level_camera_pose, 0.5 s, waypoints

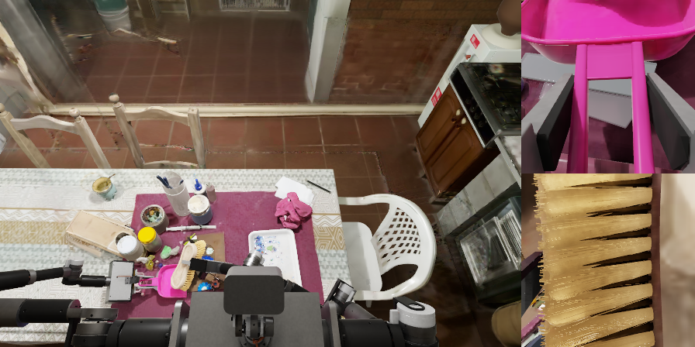R -278 1250 404, -80 52 29, -58 -80 -17, 66. L -449 1307 340, 76 63 14, 12 8 -99, 32. Camera 1349, 0 83 56, 100 0 0
R430812351420552529442420483066 L388827335576563514512508401032

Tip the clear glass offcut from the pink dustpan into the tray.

R435808352420552529442420484054 L389826335577562514512508401022
